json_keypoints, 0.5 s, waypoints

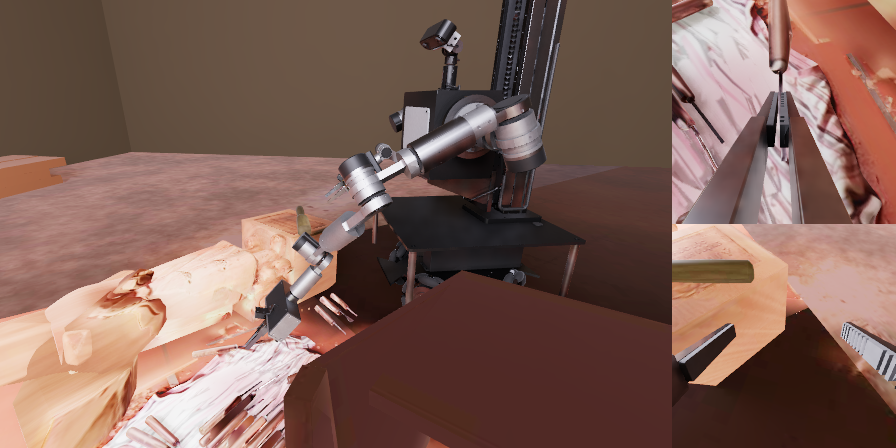R 317 -399 294, 79 0 -62, 0 -100 0, 92. L 587 254 78, 67 5 -74, 13 -99 5, 3. Camera 436 1045 702, -10 -93 -34, -99 10 0
{"right": {"points": [222.1, -399.1, 368.0, 316.8, -343.2, 294.3, 316.4, -455.2, 293.9]}, "left": {"points": [506.7, 248.5, 166.7, 588.7, 243.0, 78.5, 585.7, 266.0, 77.3]}}

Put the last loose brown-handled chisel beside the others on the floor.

{"right": {"points": [222.1, -399.0, 368.0, 316.8, -343.1, 294.3, 316.4, -455.1, 293.8]}, "left": {"points": [487.9, 267.2, 207.9, 570.1, 264.6, 119.9, 567.4, 284.4, 119.1]}}
